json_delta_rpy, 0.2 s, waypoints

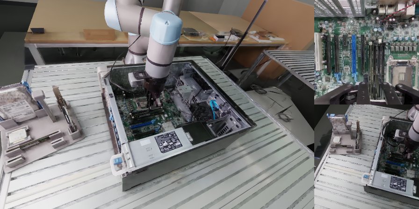R 409 -79 84, 0 0 -100, -100 0 0, 18. Camera 727 -264 500, -57 38 -73, 39 91 18

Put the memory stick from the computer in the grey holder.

{"arm": {"position": {"x": 0.0, "y": 0.0, "z": -5.0}}}
